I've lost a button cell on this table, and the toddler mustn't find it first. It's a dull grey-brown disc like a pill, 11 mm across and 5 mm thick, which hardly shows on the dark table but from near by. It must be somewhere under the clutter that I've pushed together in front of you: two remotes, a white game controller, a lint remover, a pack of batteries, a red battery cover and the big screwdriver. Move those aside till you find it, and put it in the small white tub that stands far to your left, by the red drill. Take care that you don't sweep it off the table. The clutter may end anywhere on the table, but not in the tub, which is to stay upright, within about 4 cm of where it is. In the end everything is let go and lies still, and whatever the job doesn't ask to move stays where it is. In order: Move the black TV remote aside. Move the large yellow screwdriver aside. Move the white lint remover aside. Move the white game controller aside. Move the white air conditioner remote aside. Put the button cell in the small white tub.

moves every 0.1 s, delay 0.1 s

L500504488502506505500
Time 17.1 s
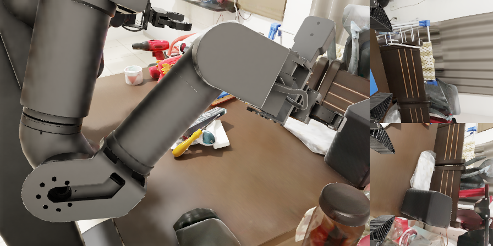C534 R569584381555558560573502432106e463571321 L506578538593524529529504404105e393575456

L499507475504512509500
L499508470506514511500e470485525
L498510469506514512500e471483528
L498511468505514512500
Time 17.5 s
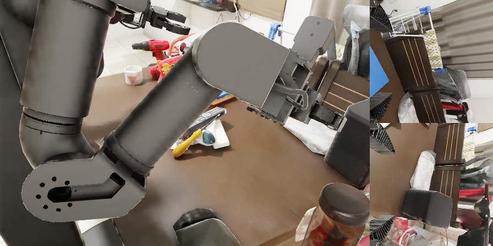C534 R569584381555558560573502432106e463571321 L506581528592536515510514401105e386571463

L499510468505514512500
L499510469505514512500
L499509469505514511500
L498510469505515511500
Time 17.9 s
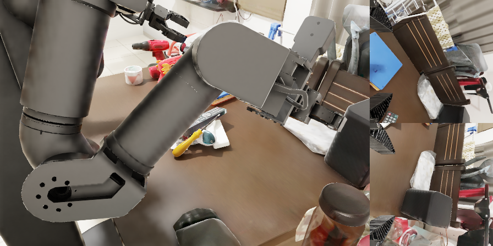C534 R569584381555558560573502432106e463571321 L506584515586550500488520403105e380565474

L498509469506515512500
L499509470506514512500
L500507469505514511500
L499508469505515511500
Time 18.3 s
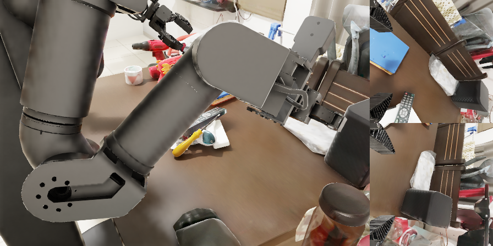C534 R569584381555558560573502432106e463571321 L505589501573567486462523410105e381558487

L499507470506515511500
L499507470506514511500
L500507469506514511500
L500507469505515511500
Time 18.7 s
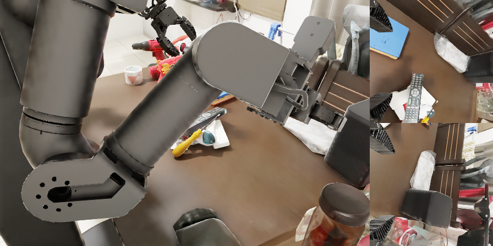C534 R569584381555558560573502432106e463571321 L504593489557579478441521422105e388551499

L500507470505515510500
L500507472506514510500
L499507470506515511500
L499507470506515511500
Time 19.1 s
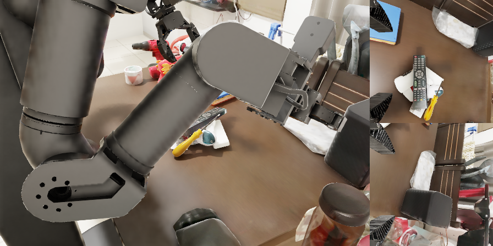C534 R569584381555558560573502432106e463571321 L503596477539588474424515437105e402547508

L499508471506514511500
L500507473505513510500
L501505477504512508500
L501504483504509506500
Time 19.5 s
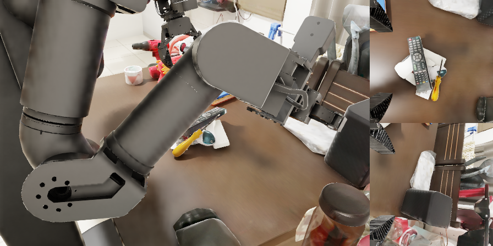C534 R569584381555558560573502432106e463571321 L503599467522594475413507452105e415544512

L501502491502505504500
L500502492502504503500
L500503492502504503500
L499503490502505504500
